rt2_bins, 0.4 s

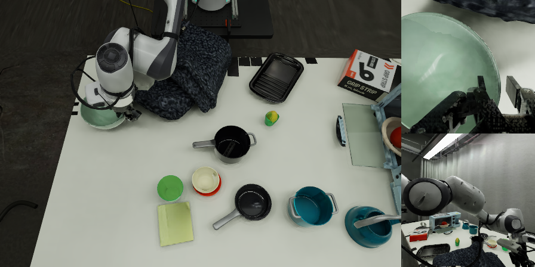R 685 -323 65, -12 -20 -97, 45 86 -23, 31. Camera 1143 -62 840, -45 1 -89, 0 100 1

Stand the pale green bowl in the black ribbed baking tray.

0 128 127 128 128 127 127 254
